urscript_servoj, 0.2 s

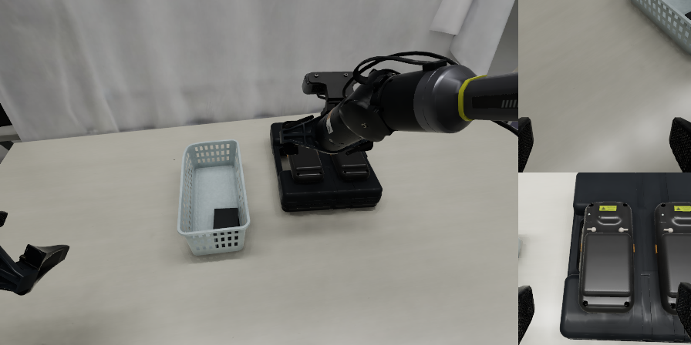R joints 21 96 -60 -30 22 44, 422 -184 172, 66 5 -75, 3 -100 -4, 99. L joints 0 55 -22 -36 22 62, 252 254 172, 69 -20 -69, -46 -87 -20, 99. Camera -13 -37 516, 72 -6 -69, -9 -100 0
servoj([0.3655, 1.6801, -1.0496, -0.5162, 0.3800, 0.7643]) # right
rq_move(1) # right
servoj([0.0076, 0.9562, -0.3831, -0.6304, 0.3806, 1.0889]) # left
rq_move(3) # left

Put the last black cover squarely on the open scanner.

servoj([0.3717, 1.6700, -1.0401, -0.5109, 0.3790, 0.7635]) # right
rq_move(0) # right
rq_move(0) # left
